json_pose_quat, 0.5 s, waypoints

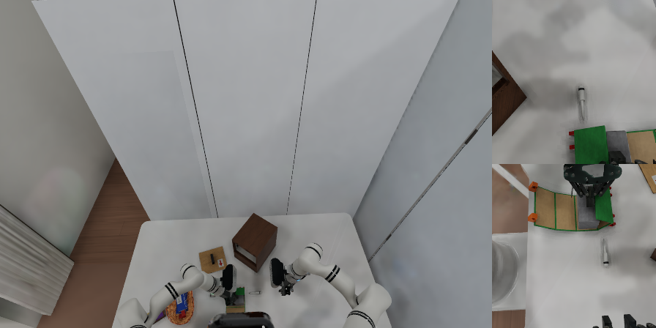R 302 -164 132, 1 24 -97, 100 0 1, 18. L 294 35 57, -1 -44 -90, -100 1 0, 0. Camera -48 -35 1271, 69 -1 -72, -4 -100 -3
{"right": {"position": [0.302, -0.164, 0.132], "rotation": [0.082, -0.703, -0.701, -0.088], "gripper": 0.018}, "left": {"position": [0.294, 0.035, 0.057], "rotation": [0.160, 0.686, -0.692, 0.158], "gripper": 0.000}}

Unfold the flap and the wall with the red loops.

{"right": {"position": [0.301, -0.164, 0.132], "rotation": [0.083, -0.702, -0.702, -0.087]}, "left": {"position": [0.340, 0.032, 0.056], "rotation": [0.161, 0.686, -0.692, 0.160]}}
